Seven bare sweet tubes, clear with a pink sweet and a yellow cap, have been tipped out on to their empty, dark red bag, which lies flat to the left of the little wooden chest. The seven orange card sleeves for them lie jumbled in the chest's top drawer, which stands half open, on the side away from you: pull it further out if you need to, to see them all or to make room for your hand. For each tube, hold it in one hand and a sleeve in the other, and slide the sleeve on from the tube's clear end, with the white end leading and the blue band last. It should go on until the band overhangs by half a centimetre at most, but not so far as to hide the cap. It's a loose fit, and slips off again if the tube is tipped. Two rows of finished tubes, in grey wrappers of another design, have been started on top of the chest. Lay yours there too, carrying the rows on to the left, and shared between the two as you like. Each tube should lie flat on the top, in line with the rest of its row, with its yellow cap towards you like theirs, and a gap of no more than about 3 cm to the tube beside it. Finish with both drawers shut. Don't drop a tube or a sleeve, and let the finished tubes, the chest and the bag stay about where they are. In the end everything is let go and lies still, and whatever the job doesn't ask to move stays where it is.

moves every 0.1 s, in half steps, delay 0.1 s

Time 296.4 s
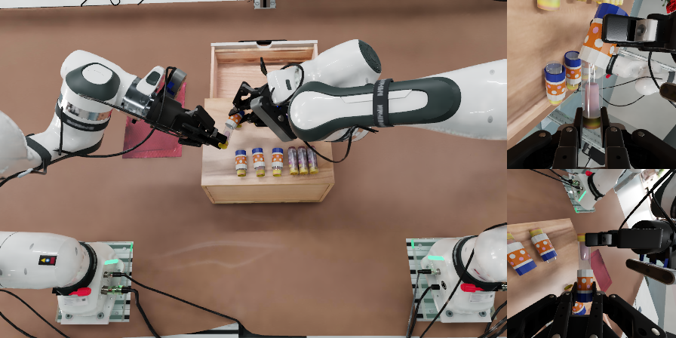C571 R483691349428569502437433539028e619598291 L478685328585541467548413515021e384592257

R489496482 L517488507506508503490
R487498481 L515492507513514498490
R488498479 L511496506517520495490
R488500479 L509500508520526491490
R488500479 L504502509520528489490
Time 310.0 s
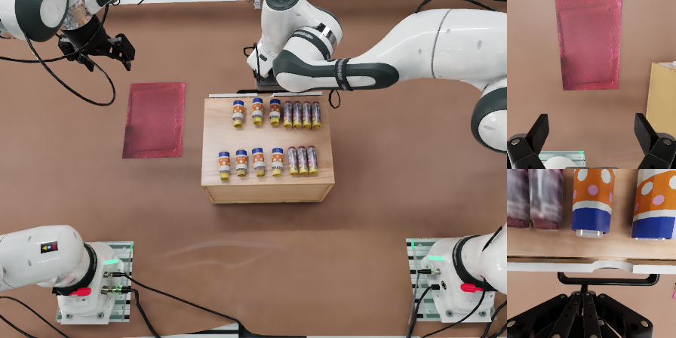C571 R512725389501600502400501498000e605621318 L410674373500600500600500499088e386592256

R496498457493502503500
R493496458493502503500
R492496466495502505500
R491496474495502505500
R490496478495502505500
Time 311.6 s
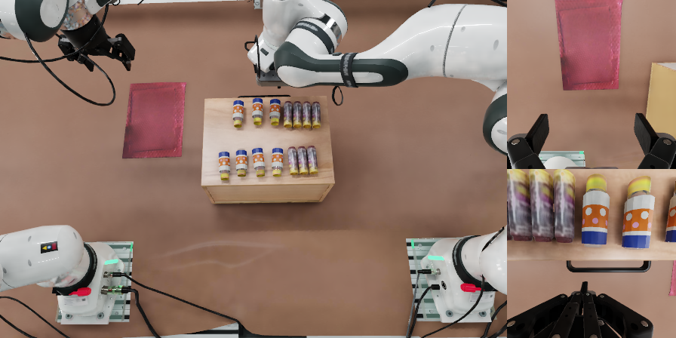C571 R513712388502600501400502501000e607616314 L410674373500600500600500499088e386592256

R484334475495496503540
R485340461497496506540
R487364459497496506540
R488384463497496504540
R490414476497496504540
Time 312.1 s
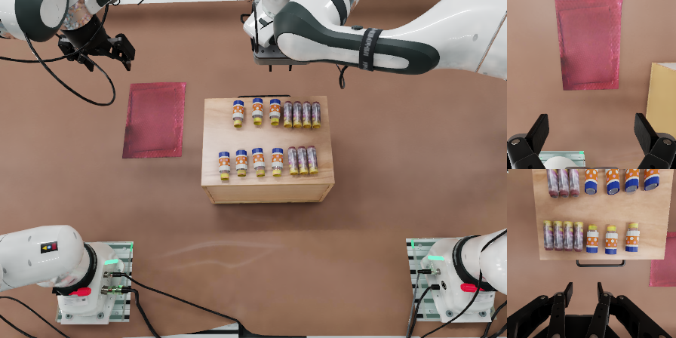C571 R513683380502600501400502500059e609609307 L410674373500600500600500499088e386592256

R488436486495496503529
R487460495495498505516
R485474503495498505505
R484482507495498505500
R486486510495498505500
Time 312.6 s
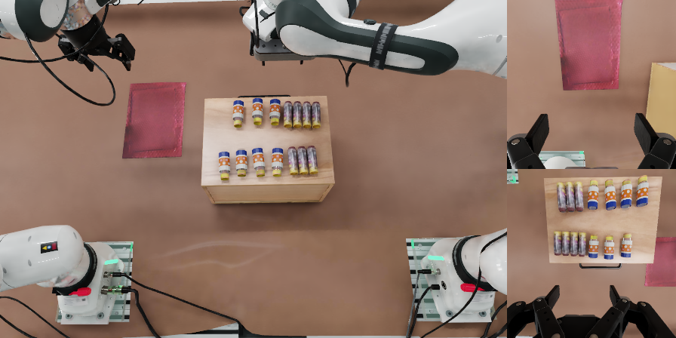C571 R513677376502600502400502500088e610607304 L410674373500600500600500499088e386592256

R486486510495498505500
R484486509495498505500
R484486509495498505500
R485488514497498506500
R485492514
R487498514
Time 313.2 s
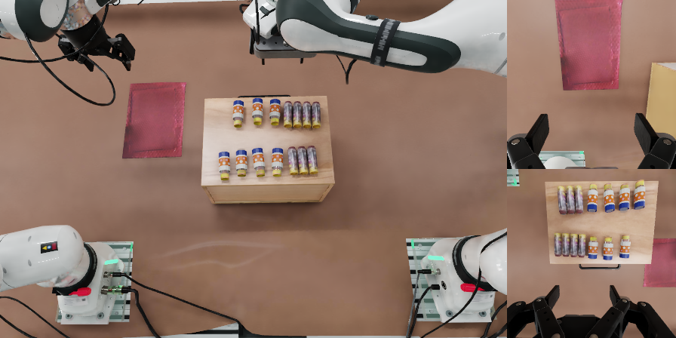C571 R513675376501600500400501500088e609607304 L410674373500600500600500499088e386592256

R490502510
R493502505
R496500501
hold
R502496498
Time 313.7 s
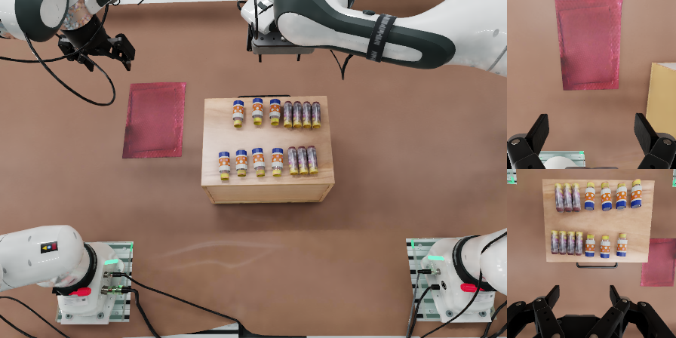C571 R511675378500600499400500499088e608608305 L410674373500600500600500499088e386592256

R504498499
R504498499
R504498499
R504498499
R504498499
R504498499
R504498499
R504498499
R504500499
R504500499
R504500499
R504500499
R504500499
R504500499
R504500499
R504502499
R504502499
R504502501
hold
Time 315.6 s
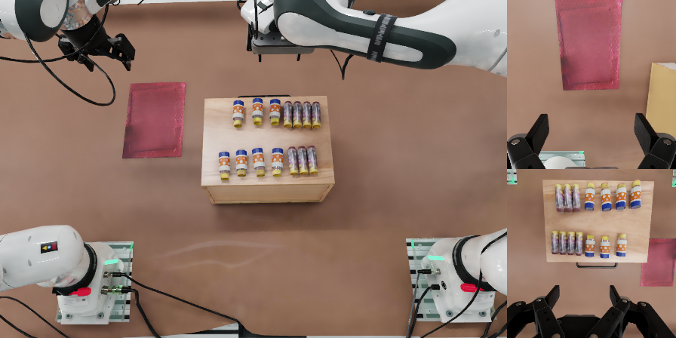C571 R511675377500600500400500499088e608608305 L410674373500600500600500499088e386592256

hold
hold
hold
hold
hold
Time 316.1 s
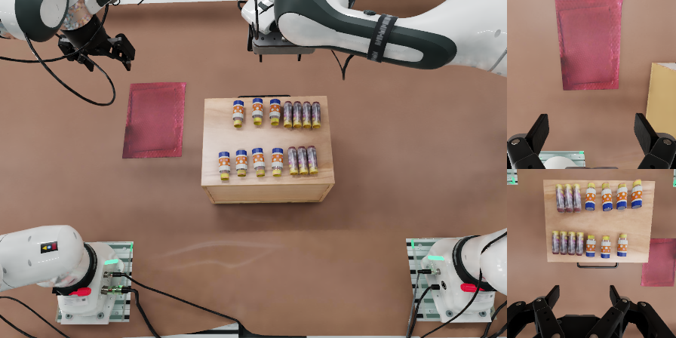C571 R511675377500600500400500499088e608608305 L410674373500600500600500499088e386592256

done
